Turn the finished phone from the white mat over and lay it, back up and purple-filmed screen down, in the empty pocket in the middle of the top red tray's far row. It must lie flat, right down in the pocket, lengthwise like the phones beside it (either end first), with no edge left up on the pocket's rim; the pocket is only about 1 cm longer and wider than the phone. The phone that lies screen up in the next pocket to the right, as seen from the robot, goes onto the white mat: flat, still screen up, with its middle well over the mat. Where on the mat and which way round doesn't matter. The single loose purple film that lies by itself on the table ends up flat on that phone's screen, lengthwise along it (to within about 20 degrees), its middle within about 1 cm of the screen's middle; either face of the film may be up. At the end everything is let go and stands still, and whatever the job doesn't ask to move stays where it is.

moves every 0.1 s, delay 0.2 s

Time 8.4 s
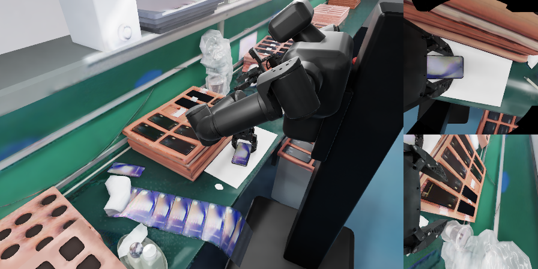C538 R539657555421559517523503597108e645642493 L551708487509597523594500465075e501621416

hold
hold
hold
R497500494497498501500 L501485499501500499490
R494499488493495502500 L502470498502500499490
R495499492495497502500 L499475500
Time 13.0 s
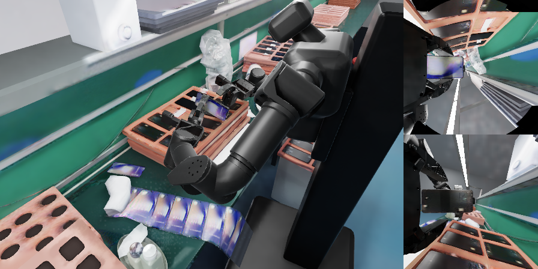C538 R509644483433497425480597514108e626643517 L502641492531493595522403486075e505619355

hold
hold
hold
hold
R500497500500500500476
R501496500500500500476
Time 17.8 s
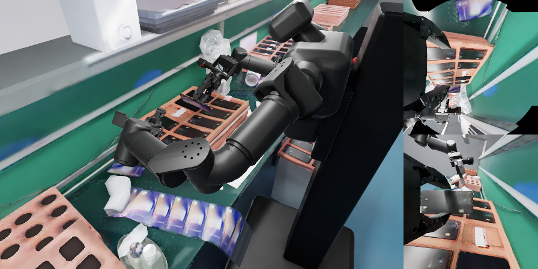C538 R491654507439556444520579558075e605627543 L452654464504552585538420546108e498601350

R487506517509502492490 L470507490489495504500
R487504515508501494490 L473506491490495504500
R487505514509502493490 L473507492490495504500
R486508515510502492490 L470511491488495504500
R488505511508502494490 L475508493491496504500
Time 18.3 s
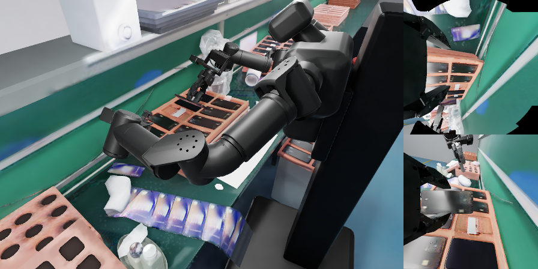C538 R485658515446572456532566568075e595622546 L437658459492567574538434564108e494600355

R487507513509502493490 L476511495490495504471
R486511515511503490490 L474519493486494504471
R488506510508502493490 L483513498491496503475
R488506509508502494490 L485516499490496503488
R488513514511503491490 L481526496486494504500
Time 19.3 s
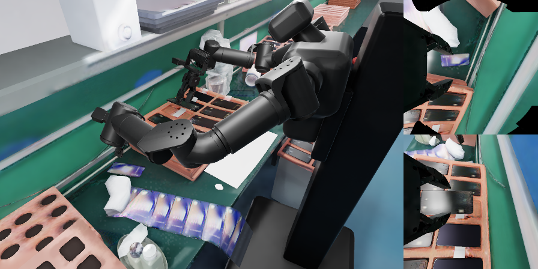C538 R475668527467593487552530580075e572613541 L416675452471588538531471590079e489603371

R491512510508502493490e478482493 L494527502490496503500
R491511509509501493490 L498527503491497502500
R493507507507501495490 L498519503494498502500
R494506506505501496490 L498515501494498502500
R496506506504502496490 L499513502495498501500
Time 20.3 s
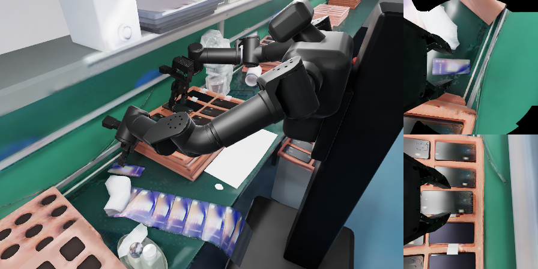C538 R468676531483598505558506581075e555603532 L413693454462592513523496597079e489609388

R498503504503500498490 L500508502497499500500
R498502504503500498490 L500505502
R499501503 L500503501
R500500502
R501500503
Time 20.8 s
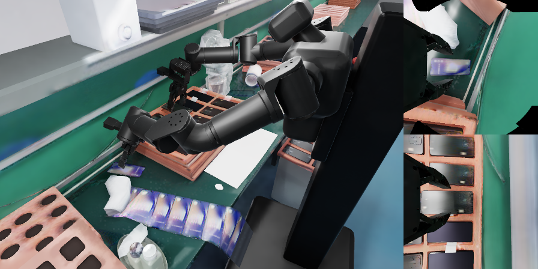C538 R467678532486598510559501581075e552600529 L412696454461592509522500598079e489609391

R501500503 L501500502
R501500503 L501500502
R501500503
R501500502
hold
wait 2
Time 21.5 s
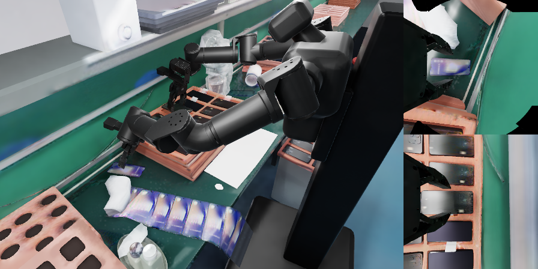C538 R467678533486598510559500581075e551600529 L412696454461592509522500598079e489609391

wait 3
R500503500
R500506501
R501506501
R501506500
R501506499
R501506500
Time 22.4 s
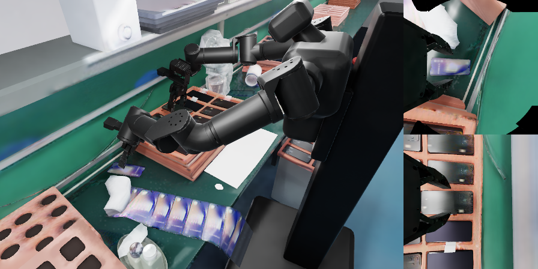C538 R467679533486598511559500581075e551600529 L412696454461592509522500598079e489609391

R500506499
R500507500
R500506499
R500505499
R500505499
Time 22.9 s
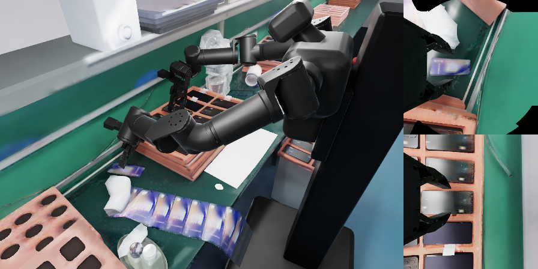C538 R467682533486598511559500581075e551601528 L412696454461592509522500598079e489609391

R500505499
R500500500
R500500500
hold
hold
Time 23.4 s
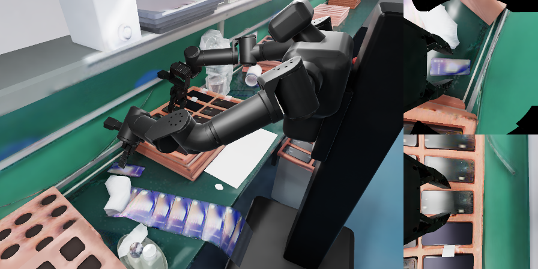C538 R467683533486598511559500581075e551601528 L412696454461592509522500598079e489609391

hold
R500502500500500500514
R500503500500500500514
R500500500500500500512
R501498500500500500506
R507491508
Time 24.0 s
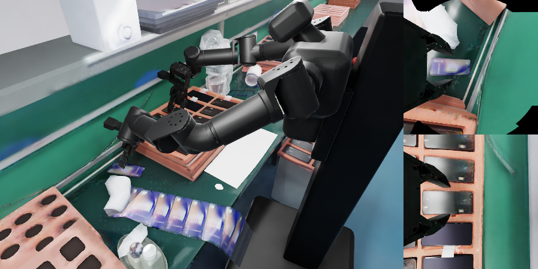C538 R467683533486598511559500581084e551601528 L412696454461592509522500598079e489609391

R513486516499501499500
R518491526
R520497528
R523501529499501499500
R521504526
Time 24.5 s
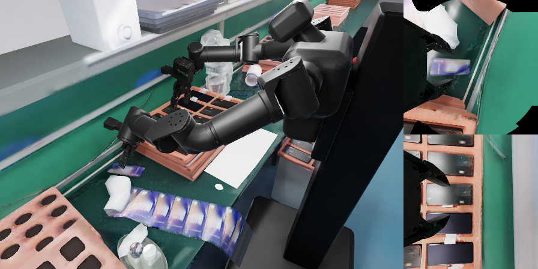C538 R472679541487599510559500580087e556601534 L412696454461592509522500598079e489609391

R516505521499500499500
R513505516
R511503514500501499500
R509503512
R505506505
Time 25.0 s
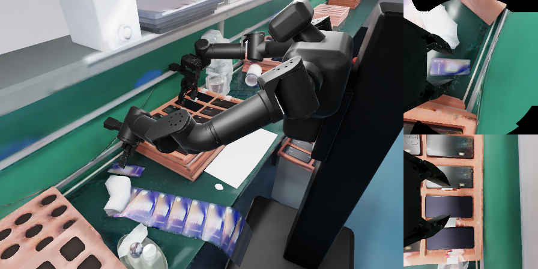C538 R481681552488599509560500580087e562601541 L412696454461592509522500598079e489609391

R503508502
R502509500
R502508500
R501506500
R501507500
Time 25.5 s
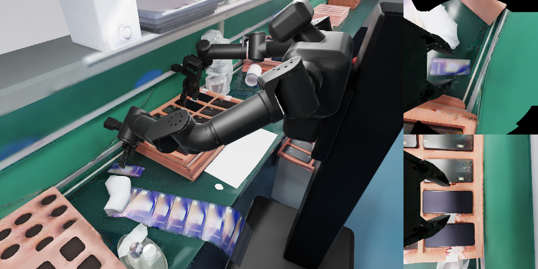C538 R482683554488599509560500580087e563601541 L412696454461592509522500598079e489609391

R501507500
R501506500
R502505500500500499460
R502504500500500499460
R502504499500500499460
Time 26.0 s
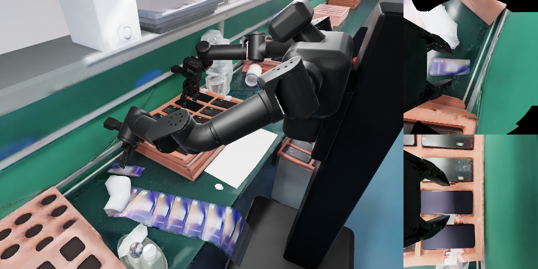C538 R482685554488599509560500580088e563602541 L412696454461592509522500598079e489609391

R502505497499500499460
R502506496499500499460
R502506496499500499460
R502506497500500500460
R502506497
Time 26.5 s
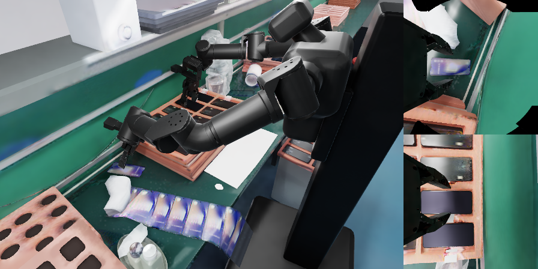C538 R482684555488599509561500580075e562601541 L412696454461592509522500598079e489609391

R502506496
R502506496
R502506497
R502506497
R502506496
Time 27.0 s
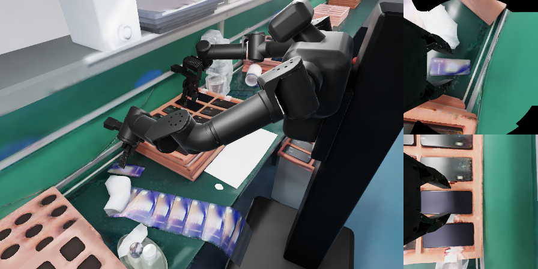C538 R482684555488599510561499580075e563601542 L412696454461592509522500598079e489609391

R502506496
R502506496
R502506497
R502506497
R502497496
R502487496
R504477493
R505468492
R510476483499501501490
R517489474
R522498468499501500490
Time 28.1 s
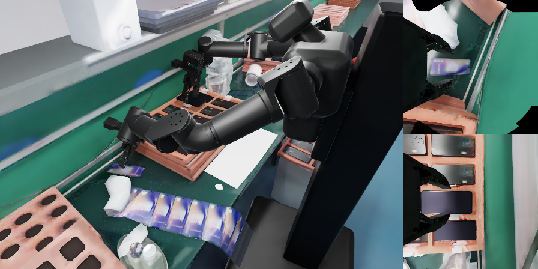C538 R484675552489599510561499579075e567602544 L412696454461592509522500598079e489609391

R514499480e517500511
R513500480500501500490e515496511
R518498479502502500490
R521499468500501500490
R516502478
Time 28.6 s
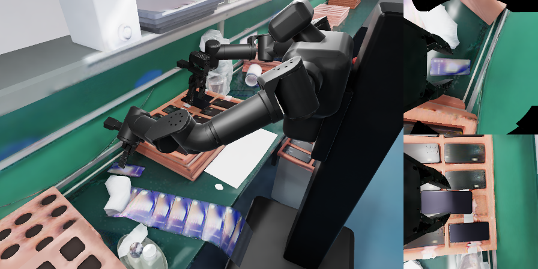C538 R492673540489599510564500577075e577605549 L412696454461592509522500598079e489609391

R515501480499501500490e510493508
R518499476e512491510
R522499471501501500490
R514499479
R515501479500501500490
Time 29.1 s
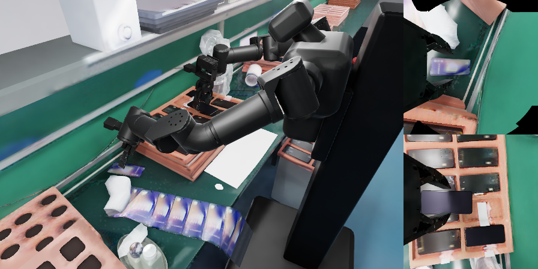C538 R501673528489599510566500575075e584606553 L412696454461592509522500598079e489609391

R518500476e505494505
R522500467499501500490e504493505
R515499481
R514499481500501500490
R518499476e499495502
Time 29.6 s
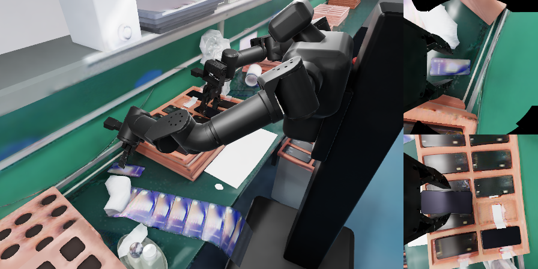C538 R510673515490599509568500573075e587605554 L412696454461592509522500598079e489609391

R523501467500501499490e495491502
R515499481
R513499481500501500490
R517499475
R523500467500501500490e485489499
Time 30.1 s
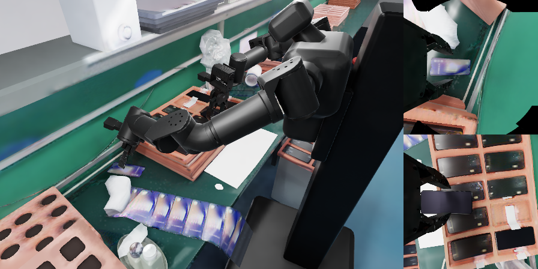C538 R517673505491599510571499570075e586604554 L412696454461592509522500598079e489609391

R514499479e485485500
R513498480
R517498476501501500490
R523500466499501500490e474490490
R514499479
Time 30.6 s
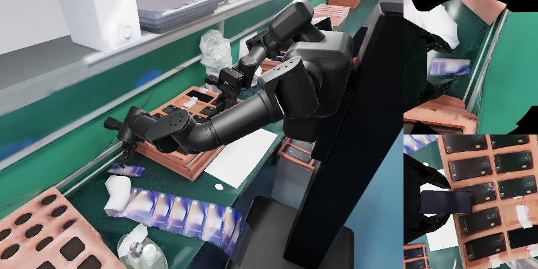C538 R525673493491599511574500568075e580600553 L412696454461592509522500598079e489609391

R514498481501500500490
R518499476
R523500467500500500490
R514500480
R514506481500500500490
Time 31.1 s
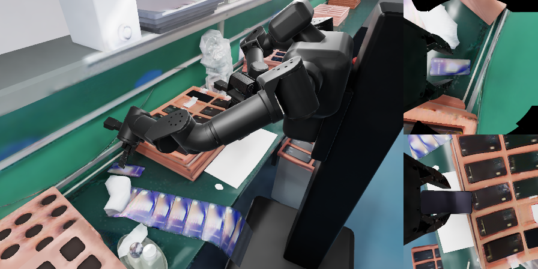C538 R534673480491599511576500565075e569598547 L412696454461592509522500598079e489609391

R516513478500502500490e472501474
R522517472500501499490e468504465
R514525482
R507533490
R505538495
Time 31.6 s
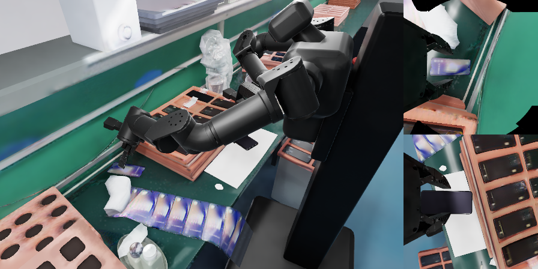C538 R542679469491599511578501563075e556598536 L412696454461592509522500598079e489609391

R504523496e493504489
R503523499e494502492
R497525501
R500529503
R502525501
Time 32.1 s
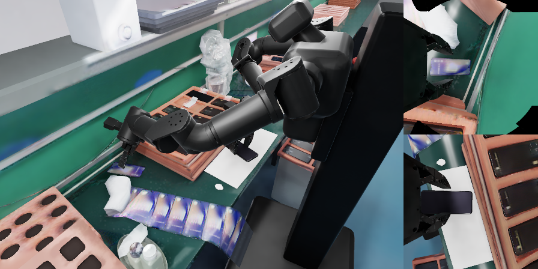C538 R542693467490599510578501563075e555604531 L412696454461592509522500598079e489609391

R502515500
R502512500
R500512500
R501512500
R501510500
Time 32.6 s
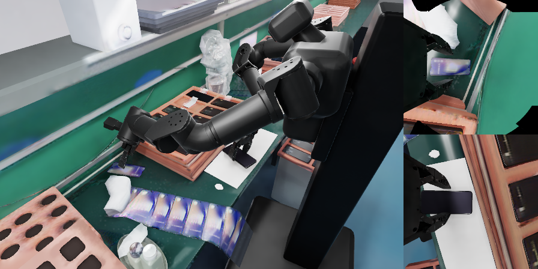C538 R542702467491599511578500563075e557608530 L412696454461592509522500598079e489609391

R501508500
R501507500
R501507500
R501507500
R501507500
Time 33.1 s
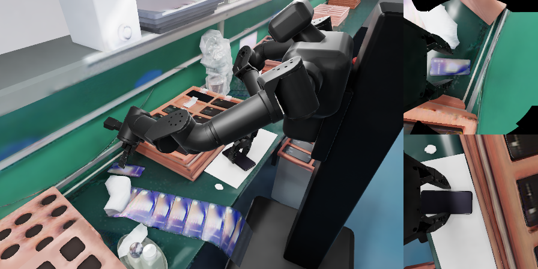C538 R542706468491599511578500563075e558611530 L412696454461592509522500598079e489609391

R501504499
R501502499
R501502499
R501502499
R501502499
R501502499
R501502499
R501502499
R501502499500500500522
R501501499500500500522
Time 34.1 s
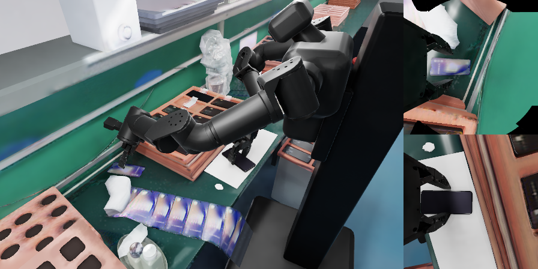C538 R542708468491599511578500563075e558611530 L412696454461592509522500598079e489609391

R502488500499500499520
R502473501499499499509
R504471513498497501500
R509477523496495503500
R513484527497496502500
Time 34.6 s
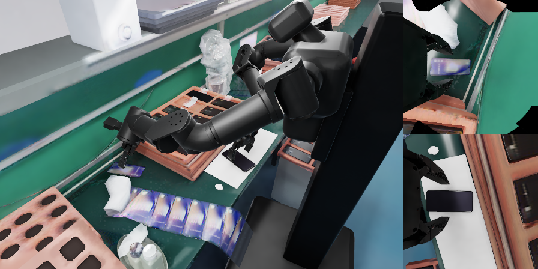C538 R543702468492599510577500564096e559608533 L412696454461592509522500598079e489609391

R515489528498495502500
R515493530497494503500
R517495533497495502500e541478536
R518494534498496502500e546477534
R518494534498495503500
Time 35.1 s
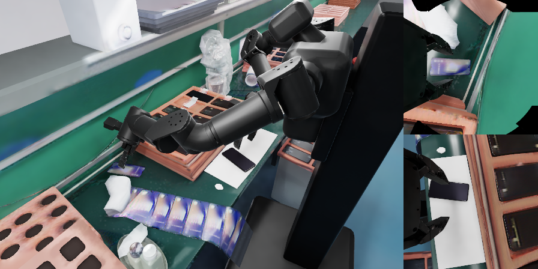C538 R549696481486599502570509571096e571596549 L412696454461592509522500598079e489609391

R518494532498495502500
R517494532499496502500
R514494529499497503500e556478516
R513495525499497502500e555484511
R510496521499498502500
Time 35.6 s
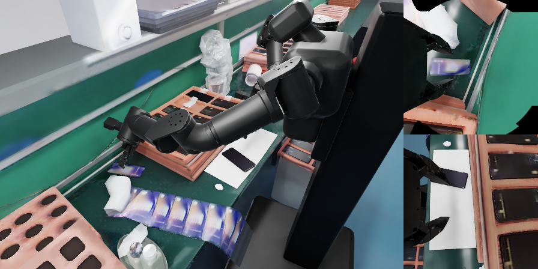C538 R558693496481598496562515577096e594584562 L412696454461592509522500598079e489609391

R504497514
R504498512499500501500
R504498510499498501500
R503499512
R502499509500499501500e526502498
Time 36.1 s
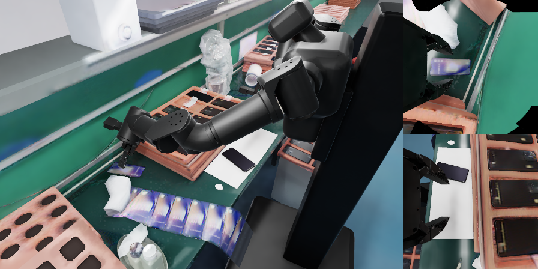C538 R562692503479597493558518579096e613579564 L412696454461592509522500598079e489609391

R503499507e529504497
R502498507499500501500
R502498506
R501498508500500502500
R501499505
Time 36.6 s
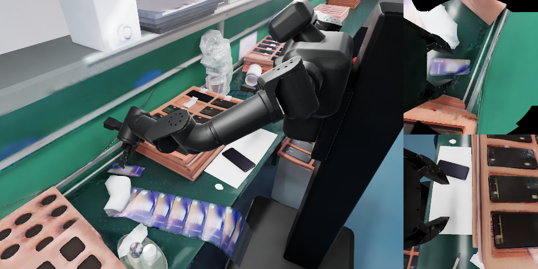C538 R564691506478597491556520580096e624579563 L412696454461592509522500598079e489609391

R500500503
hold
hold
hold
hold
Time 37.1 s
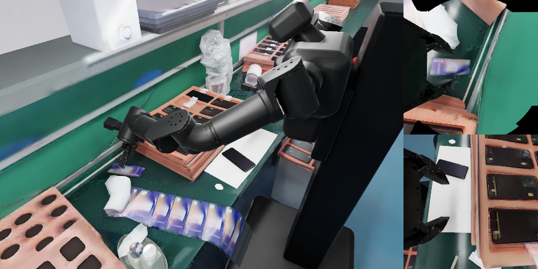C538 R564691508477597491556521580096e629580562 L412696454461592509522500598079e489609392

L497510500
L495517500499499500500
L496516498
L497511499
L497510499
L498510499
L499508499
